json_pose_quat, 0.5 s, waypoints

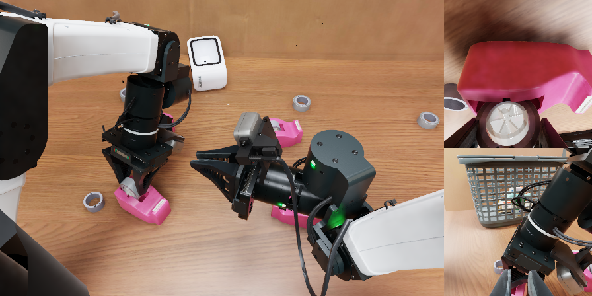R 246 7 179, 32 95 -1, 95 -32 -1, 12. L 279 136 66, -39 23 -89, -52 -86 0, 41. Camera -22 -31 545, 63 1 -78, 2 -100 0
{"right": {"position": [0.246, 0.007, 0.179], "rotation": [0.414, -0.578, -0.410, -0.571], "gripper": 0.012}, "left": {"position": [0.279, 0.136, 0.066], "rotation": [0.062, -0.937, 0.262, 0.223], "gripper": 0.041}}

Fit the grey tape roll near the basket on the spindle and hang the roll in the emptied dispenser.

{"right": {"position": [0.246, 0.007, 0.180], "rotation": [0.412, -0.579, -0.410, -0.572]}, "left": {"position": [0.281, 0.135, 0.062], "rotation": [0.061, -0.936, 0.267, 0.220], "gripper": 0.035}}
